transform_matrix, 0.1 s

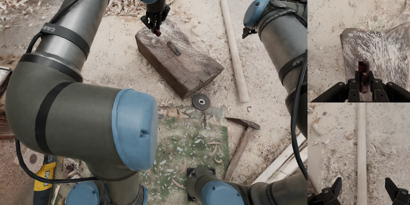R 689 -481 187, 25 0 -97, 0 -100 0, 88. L 695 -6 229, 0 0 -100, 58 -81 0, 22. Camera 187 -4 752, 28 1 -96, 1 -100 0
right matrix: 0.969 -0.001 0.246 0.689 -0.001 -1.000 -0.002 -0.481 0.246 0.002 -0.969 0.187; gripper: 0.088
left matrix: 0.814 0.581 0.002 0.695 0.581 -0.814 0.004 -0.006 0.004 -0.002 -1.000 0.229; gripper: 0.022

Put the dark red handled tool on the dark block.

left matrix: 0.817 0.576 0.002 0.728 0.576 -0.817 0.004 -0.034 0.004 -0.002 -1.000 0.194; gripper: 0.000
